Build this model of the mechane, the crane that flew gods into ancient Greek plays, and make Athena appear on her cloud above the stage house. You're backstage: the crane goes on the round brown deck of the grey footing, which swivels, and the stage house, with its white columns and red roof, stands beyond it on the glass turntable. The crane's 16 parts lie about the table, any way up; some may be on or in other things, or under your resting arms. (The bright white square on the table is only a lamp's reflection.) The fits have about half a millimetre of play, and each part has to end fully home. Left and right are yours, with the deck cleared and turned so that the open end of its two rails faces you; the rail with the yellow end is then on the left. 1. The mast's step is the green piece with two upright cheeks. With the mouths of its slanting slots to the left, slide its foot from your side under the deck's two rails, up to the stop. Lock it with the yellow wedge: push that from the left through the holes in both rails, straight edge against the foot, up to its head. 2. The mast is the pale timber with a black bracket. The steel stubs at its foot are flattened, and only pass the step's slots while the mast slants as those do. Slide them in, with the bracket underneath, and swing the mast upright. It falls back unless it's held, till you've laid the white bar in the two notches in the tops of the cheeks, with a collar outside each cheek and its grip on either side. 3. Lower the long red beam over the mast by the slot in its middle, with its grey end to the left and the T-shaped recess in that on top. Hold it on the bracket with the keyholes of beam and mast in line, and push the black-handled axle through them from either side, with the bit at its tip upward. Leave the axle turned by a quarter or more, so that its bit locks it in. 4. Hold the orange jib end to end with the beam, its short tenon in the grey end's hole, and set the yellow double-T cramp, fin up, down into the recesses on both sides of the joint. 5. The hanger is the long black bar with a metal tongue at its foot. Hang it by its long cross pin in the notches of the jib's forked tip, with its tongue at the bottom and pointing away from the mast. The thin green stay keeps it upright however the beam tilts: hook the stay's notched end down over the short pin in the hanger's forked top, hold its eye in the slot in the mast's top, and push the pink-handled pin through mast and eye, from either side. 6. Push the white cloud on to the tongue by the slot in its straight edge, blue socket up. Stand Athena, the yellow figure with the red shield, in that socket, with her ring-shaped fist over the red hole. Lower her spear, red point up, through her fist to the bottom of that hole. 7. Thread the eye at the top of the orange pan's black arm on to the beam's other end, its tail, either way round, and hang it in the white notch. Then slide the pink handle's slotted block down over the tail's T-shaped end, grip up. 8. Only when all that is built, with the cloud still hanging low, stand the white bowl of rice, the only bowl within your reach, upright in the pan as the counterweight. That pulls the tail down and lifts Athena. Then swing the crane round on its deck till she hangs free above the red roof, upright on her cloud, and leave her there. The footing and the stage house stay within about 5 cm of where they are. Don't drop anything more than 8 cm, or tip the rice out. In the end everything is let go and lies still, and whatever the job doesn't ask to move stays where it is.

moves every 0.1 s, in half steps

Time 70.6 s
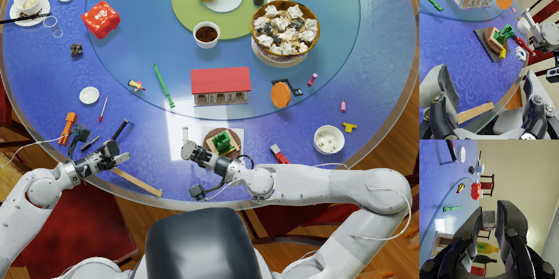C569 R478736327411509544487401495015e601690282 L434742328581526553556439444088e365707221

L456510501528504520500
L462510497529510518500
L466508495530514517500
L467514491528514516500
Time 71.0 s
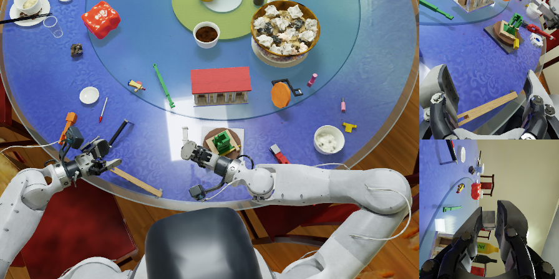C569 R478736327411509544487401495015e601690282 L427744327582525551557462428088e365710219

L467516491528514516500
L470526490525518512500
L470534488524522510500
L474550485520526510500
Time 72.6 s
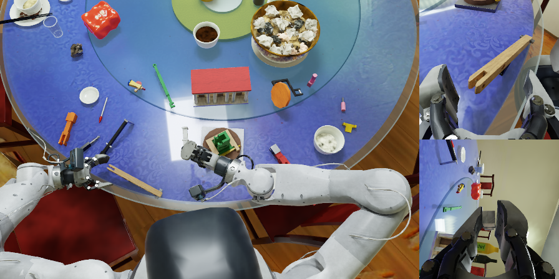C569 R478736327411509544487401495015e601690282 L420769319596520519520497402088e367702249

L472520489504512510500e549412624
L460518486505512515500e543428600
L453512489504508517500e534444566
L464506494501504513500e518468531
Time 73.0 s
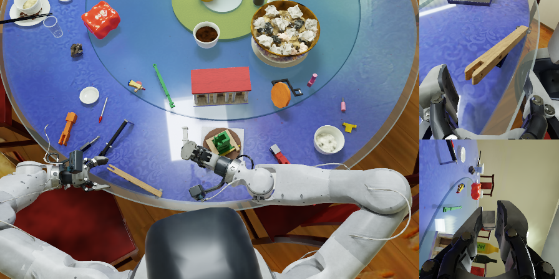C569 R478736327411509544487401495015e601690282 L416771317596524514514500401088e372694263

L486504497500502506500
hold
hold
hold
L516504502
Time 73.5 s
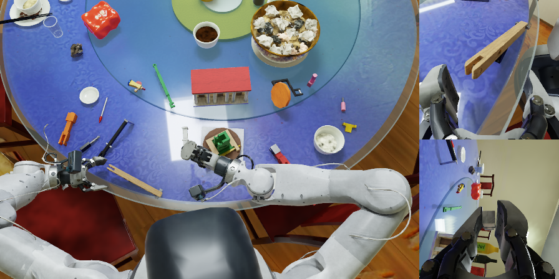C569 R478736327411509544487401495015e601690282 L416772317596525514514500401088e373693264

L531508504
L535506504
L523502501e492510488
L517504501e491512485
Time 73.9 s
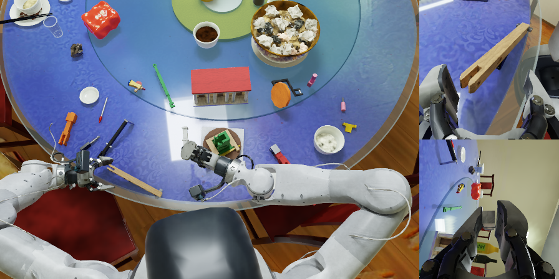C569 R478736327411509544487401495015e601690282 L421773318596526513514500401088e373694264

L516502504
L518502503
L516502502
L511500500
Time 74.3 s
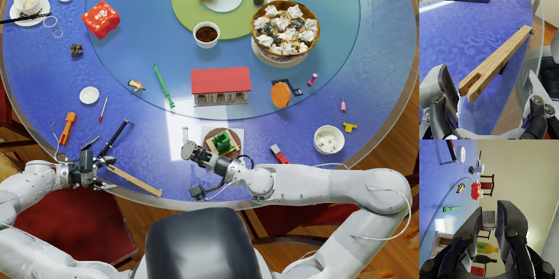C569 R478736327411509544487401495015e601690282 L423774318596526513514500401088e372695263

L511500500e494508489
L512502503e494510489
L514500503
L508500501500500500460
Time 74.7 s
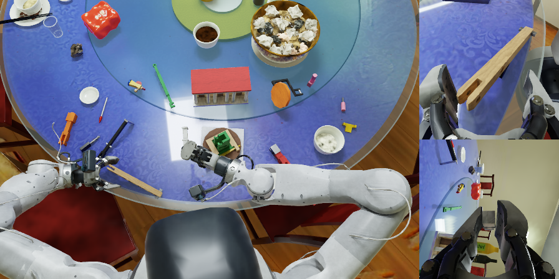C569 R478736327411509544487401495015e601690282 L425774319596526513514500401081e372696262

L504500500500500500460
L502498501501500498460
L502498501501500498460
L502500501500500500460
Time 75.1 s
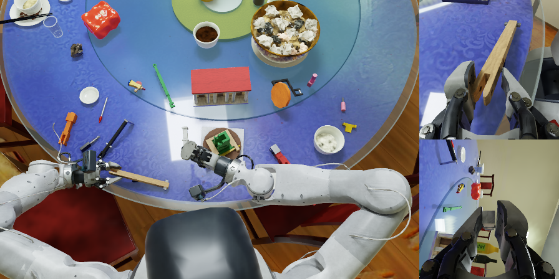C569 R478736327411509544487401495015e601690282 L425774318596525513514500401025e372696262

L502500501500500500470
L502500501500500500480
L502500501500500500481
L502500501500500500481
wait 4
L500500500500500500514
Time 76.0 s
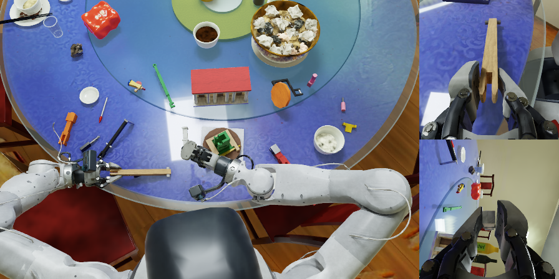C569 R478736327411509544487401495015e601690282 L425774319596525513514500401020e372696262

L500500500500500500514
L500498500500500500512
hold
hold
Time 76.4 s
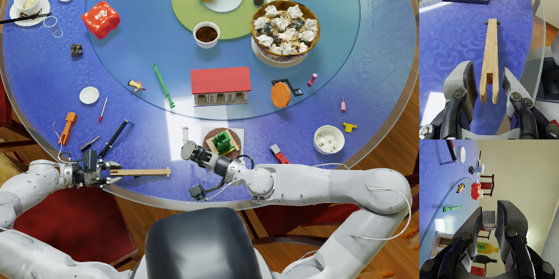C569 R478736327411509544487401495015e601690282 L426774319596525513514500401033e372696262

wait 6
L505502498498502499500
L512502498498504499500
L513502499498506499500
L508502501
L508502501500504500500
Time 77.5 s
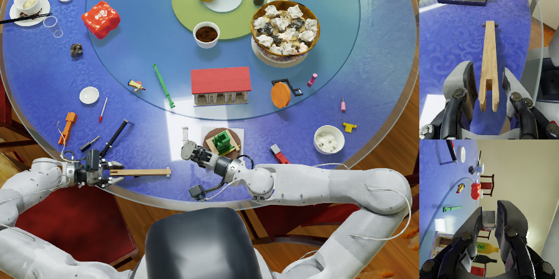C569 R478736327411509544487401495015e601690282 L428774318596525510511499401033e373696264

L511502500501504498500
L510502502e500512500
L504502502500502500467e498510495
L499500502500500500467
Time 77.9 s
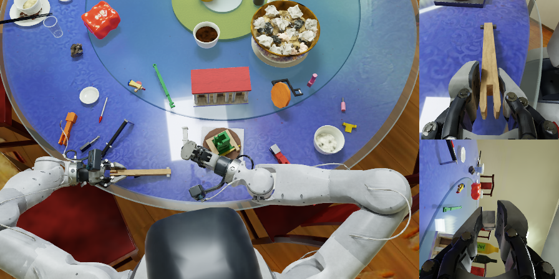C569 R478736327411509544487401495015e601690282 L429775318597524508509499400020e373697264

L499500502500500500480
L499500502500500500481
L499500502500500500481
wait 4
R512504498504496484490 L500478500
R522510494508492471490 L500456500
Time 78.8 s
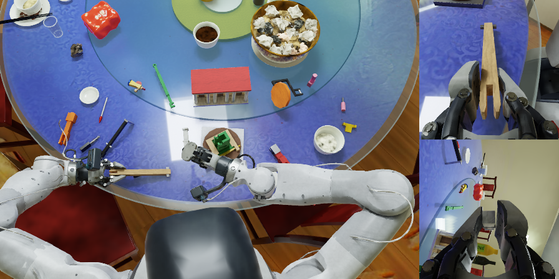C569 R479738327411516542479402493015e602688281 L429772318597525508508498400020e372696263

R528506494511494468490 L499442502
R528508494511494468490 L502440501
R525506493510492471490 L531456504501492503490
R521504496508494475490 L559472509500484504490
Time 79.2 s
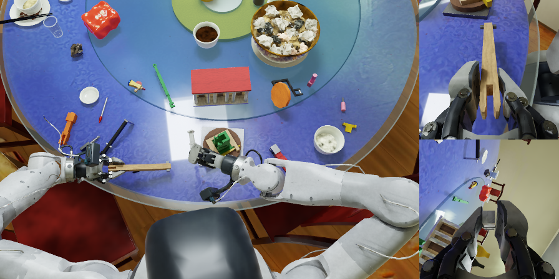C569 R485740325414533539459410485015e603680275 L432764320595528512513498401020e369692255

R519504497507496477490 L568476504499486502490
R518504494507494477490 L568476504498486504490
R518506492507494477490 L569476505498484506490
R518506494506494479490 L566476503500488504490
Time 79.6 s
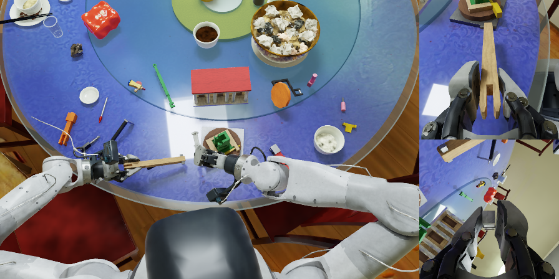C569 R489741324419545538446419479015e603675271 L445760322592532523525498403020e367692248

R518508494507494477490 L568478504500488504490
R519508495508494475490 L571478505498484506490e496506488
R516506493507494477490 L568476502498486504490e497508492
R518506494507494477490 L568474502501488503490
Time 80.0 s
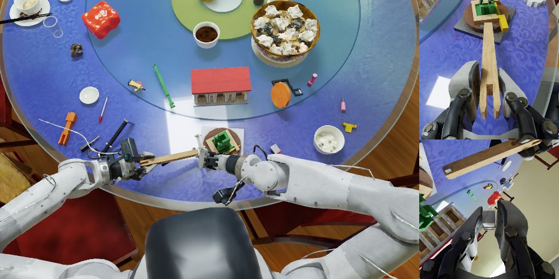C569 R493743323426556537434430473015e601669268 L458757324587537534537498407020e367692247

R520508493508494475490 L570480503500486506490
R517506496506496479490 L565482501498488506490
R520508493506494474490 L560480501498490504490
R525510493508492469490 L557482504500490504490
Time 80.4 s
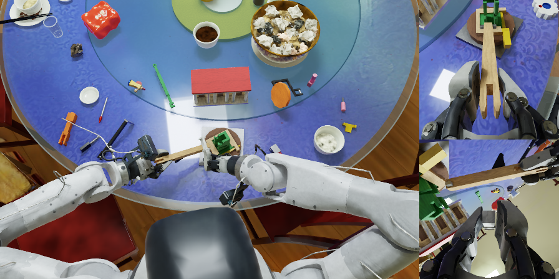C569 R497745322436567537423445467015e598664265 L470754326581541542547499412020e368689252

R526508494512492466490 L538486498
R527510492510492465490 L516494493e499506502
R527510492510490465490 L502498501e498510495
R526510494512490466490
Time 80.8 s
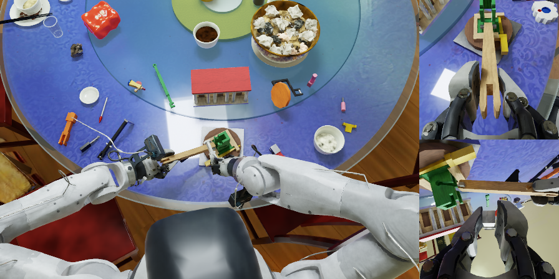C569 R503747320452579538415468459015e592656262 L473753325580542543547500412020e369689254

R525508493510492470490
R520508493506494474490e460468481
R517506496506494479490e463472485
R512502498505498487490
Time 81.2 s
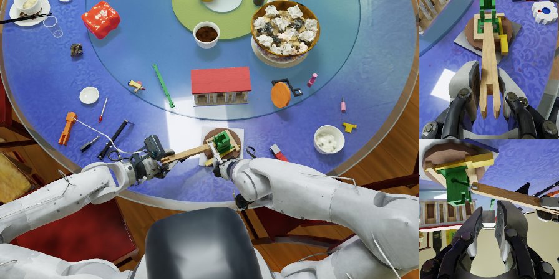C569 R507749319464584541413485454015e585651259 L473753325580541543547500412020e369689254

R510504497503498488490
R510504496503496488490
R512504498503496486490
R512504498504496484490
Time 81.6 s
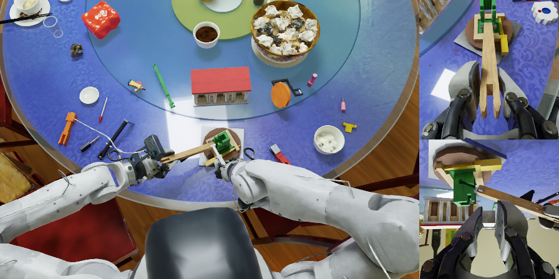C569 R509750318471586542413493452015e582649258 L473753325580541543547500412020e369689254

R510504497505496487490
R504500500503498493490
hold
hold
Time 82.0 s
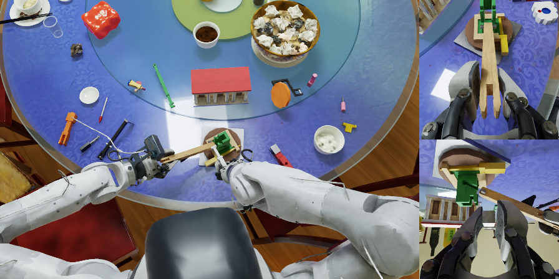C569 R510750318474587542413498451015e580648257 L473753325580541543547500412020e369689254

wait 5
L501504503
L504506506498502499490
L502504505
L502504505
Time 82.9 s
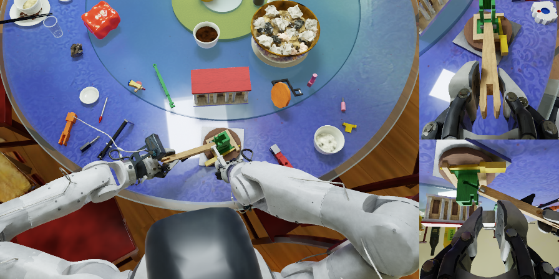C569 R510750318474587543413498451015e580647257 L474754326581541542546499411020e370689256

L507504505
L507504505
L507504505
L508504507
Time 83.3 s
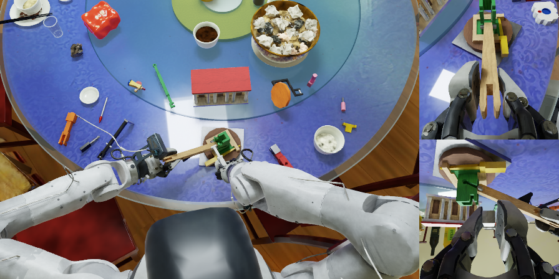C569 R510750318474587543413498451015e580647257 L475754326581541542546499411020e370689258

L510506508
L510506508
L505504504
L507504505
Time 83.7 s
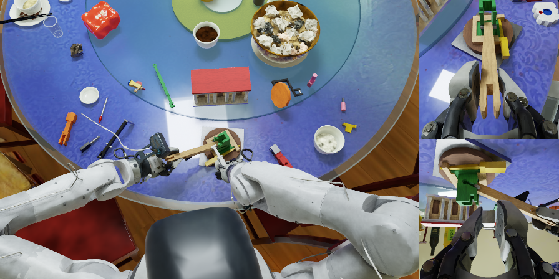C569 R510750318474587543413498451015e580647257 L477755327581541542546499411020e372688261

L508504506
L510506506
L507504505
L507504505
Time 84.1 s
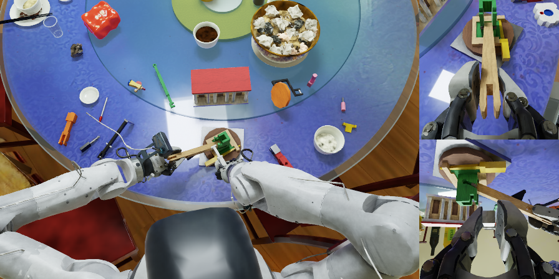C569 R510750318474587543413498451015e580647257 L479756328581541542546499411020e373688263

L508504506
L510506506
L507504505
L507504505
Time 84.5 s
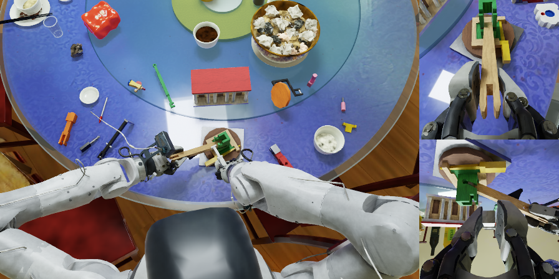C569 R510750318474587543413498451015e580647257 L480757329581541542546499411020e374688265

L508506506
L510506506
L505504504
L505504504
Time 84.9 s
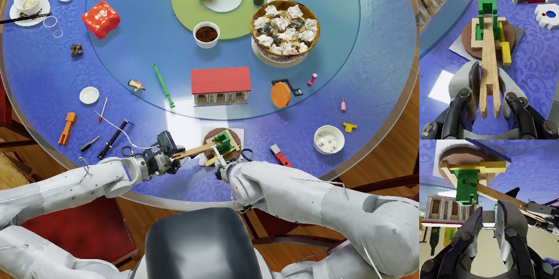C569 R510750318474587543413498451015e580647257 L482758330581541542546499411020e375688267

L508506506
L510506506
L507504505
L503502503
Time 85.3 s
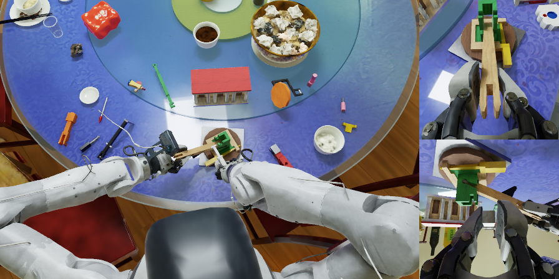C569 R510750318474587543413498451015e580647257 L483758331581541542546499411020e377688269

L500500500
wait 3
L507484503494500515490
L515468506487498527490
L526450511488500530490
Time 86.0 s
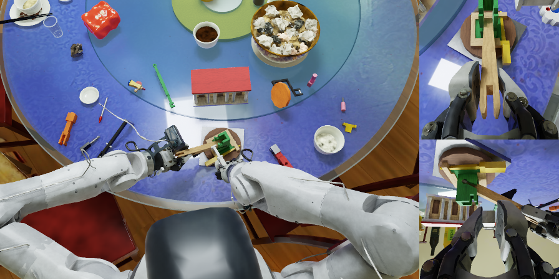C569 R510750318474587543413498451015e580647257 L484755331574555539548497412020e379683270

L529450514487502531490
L532454517487504531490
L534458518488504530490e556454538
L535460519488502530490e563460541
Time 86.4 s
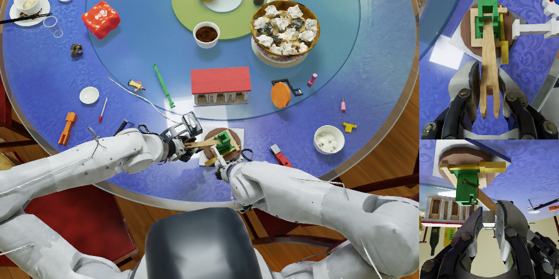C569 R510750318474587543413498451015e580647257 L489748334559575530548498412020e390672277

L537462520485502531490
L540466523485502531490
L542470524487502531490
L542474524485502531490
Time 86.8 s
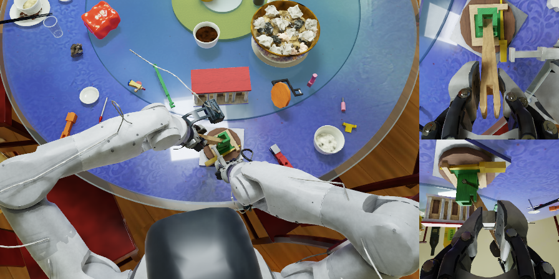C569 R510750318474587543413498451015e580647257 L496742337539590520548498412020e407664285

L541476526486500529490
L543480526486500529490
L542484524487500527490e604510532
L529490518491500516490e570514520
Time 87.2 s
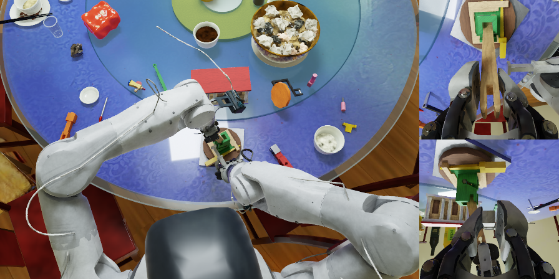C569 R510750318474587543413498451015e580647257 L503739341520598509548499412020e428663291

L525494517493500512490
L520496515492498514490
L521498513495498513490
L516498513495498511490
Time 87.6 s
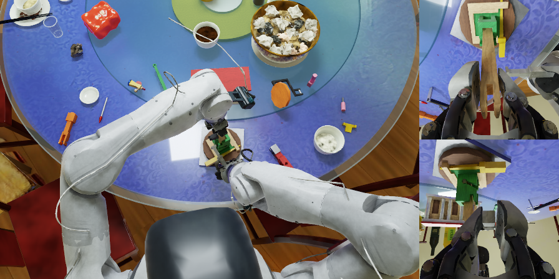C569 R510750318474587543413498451015e580647257 L507738343510599504548499412020e439665293

L511498511497500507490
L511498511498500506490e544498494
L510498508495498507490e549498492
L509498510496500509490
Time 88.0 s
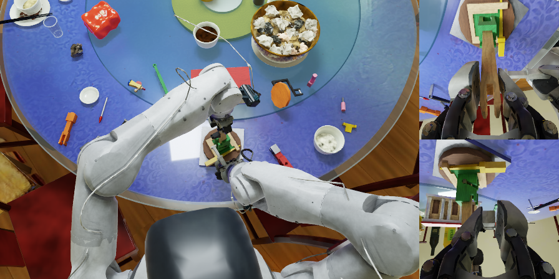C569 R510750318474587543413498451015e580647257 L509737344505600501548498412020e447666292

L509498510496500509490
L508500507500498506490
L502500505
L498500504
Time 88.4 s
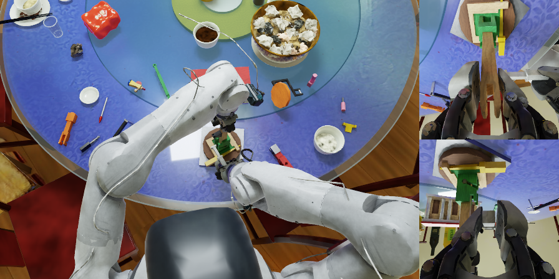C569 R510750318474587543413498451015e580647257 L510737344501600499548499412020e452668292

Le507494494
Le507494494
L498498504
hold
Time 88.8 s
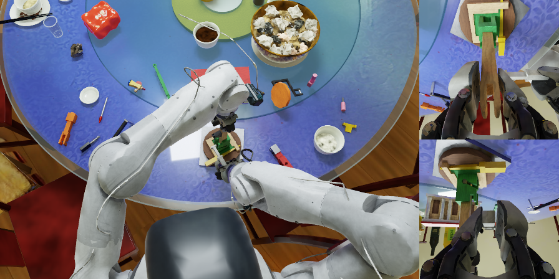C569 R510750318474587543413498451015e580648258 L510737345501600500548499412020e453667292

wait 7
R502528512
R504554523
R504554517500502500490
R504534523
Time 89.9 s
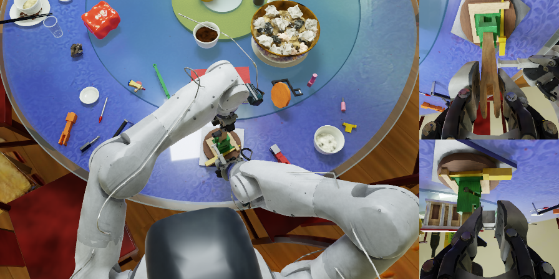C569 R510758322474586544413499451015e577650264 L510737345501600500548499413020e453667292

R502520531
R503514536
R502512527
R502508516
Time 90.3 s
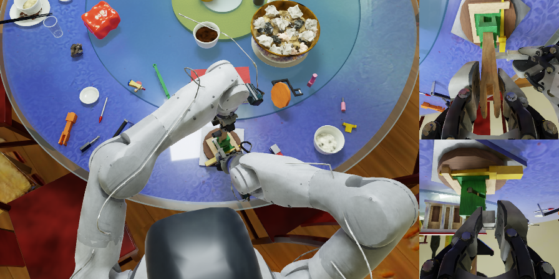C569 R510760328474586544413499451015e576652268 L510737345501600500548499413020e453667292

R501504513
R500502515
R500502515
R501502513
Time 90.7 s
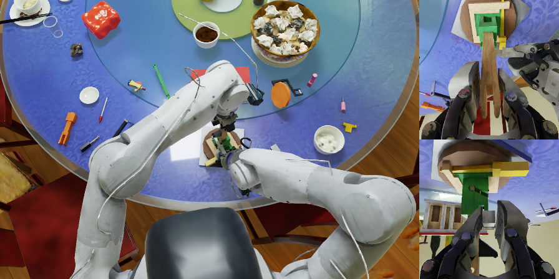C569 R510760331474586544413499451015e575653269 L510737345501600500548499413020e453667292

R501502513
R500502515
R501502509
R501502503
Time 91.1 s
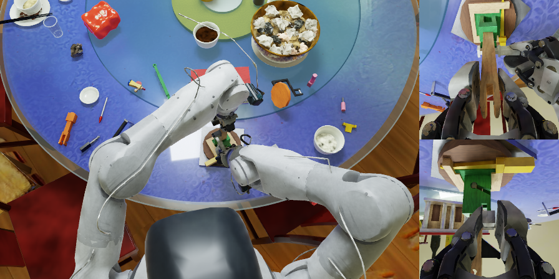C569 R510760333474586544413499452015e575653270 L510737345501600500548499413020e453667292

hold
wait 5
R505502504
R508504507
R508502507
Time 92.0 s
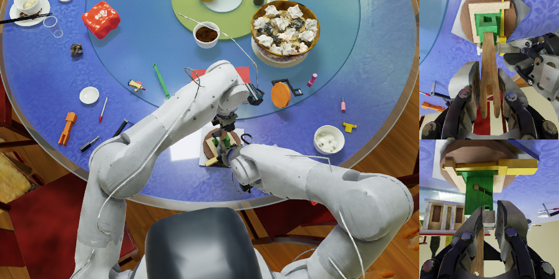C569 R511761334475586544413499451015e575653270 L510737345501600500548499413020e453667292

R505502504
R503504503
R503506503
R501506503
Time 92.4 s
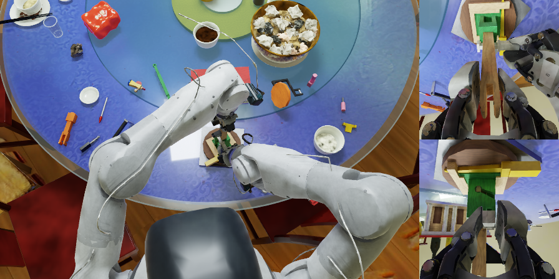C569 R512762334475586544413499451015e575654271 L510737345501600500548499413020e453667292

R499508502
R499508502
R502510501
R502512501
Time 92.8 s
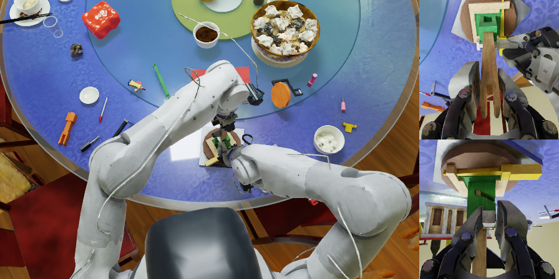C569 R512764334474586544413499451015e575655272 L510737345501600500548499413020e453667292

R502512501
R500512500
R500514500
R500512500
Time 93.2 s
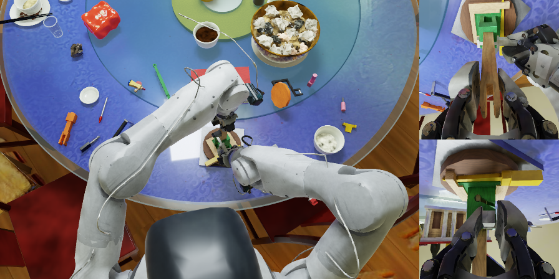C569 R512766335474586544413499451015e574656273 L510737345501600500548499413020e453667292

R502506501
R500500500
hold
hold
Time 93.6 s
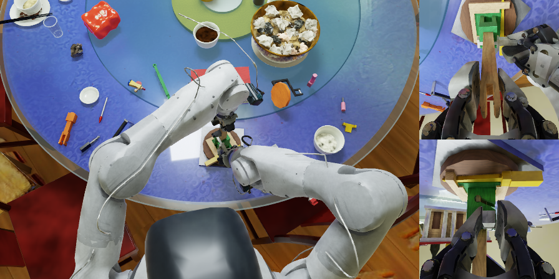C569 R512766335474586544413499451015e574656274 L510737345501600500548500413020e453667292

hold
L500500500498500499516
L500500500498500499516
L503502499500500500513
L500508496
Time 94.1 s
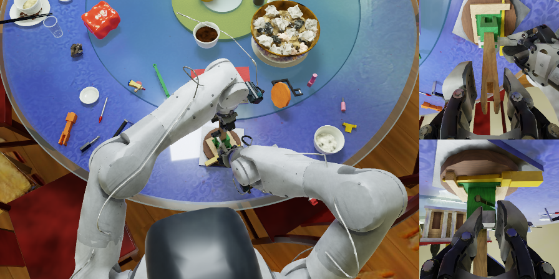C569 R512766335474586544413499451015e574656274 L510736346502600500549499413034e453667291

L500508496
L498510495
L497508497
L497508497
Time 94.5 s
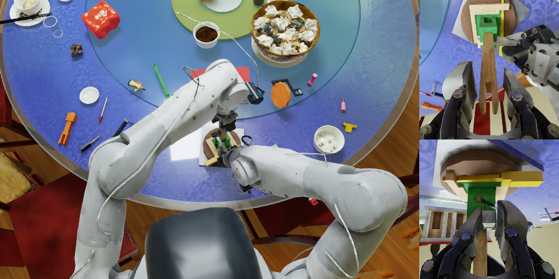C569 R512766335474586544413499451015e574656274 L510736345502600500549499413034e453667291

L499508497
L499508497
L497508497
L498510495
L498510495
L499508497
L498508499
L497508497
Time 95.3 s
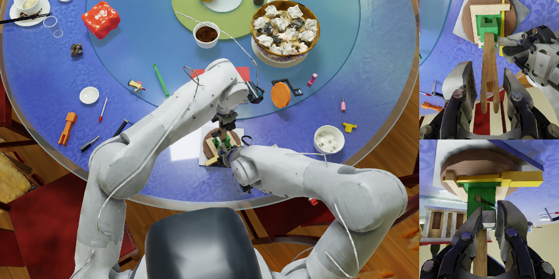C569 R512766335474586544413499451015e574656274 L510736346502600501549500413034e453667291

L498510495
L498510495
L499508497
L499508497
L497510497
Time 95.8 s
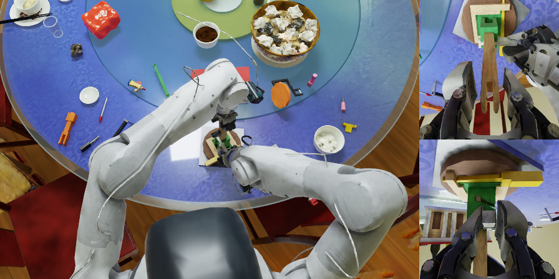C569 R512766335474586544413499451015e574656274 L510736346502600501549500413034e453667291

L498510495
L498510495
L499510497
L499508497
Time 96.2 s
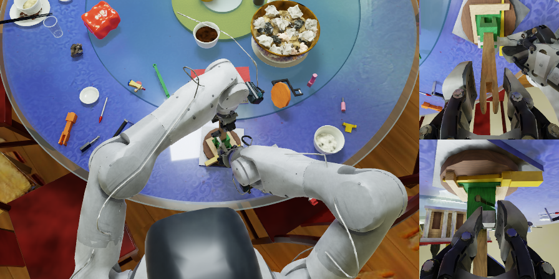C569 R512766335474586544413499451015e574656274 L510736345502600501549499413034e453667291

L497508497
L498510495
L498510495
L499508497
L499508497
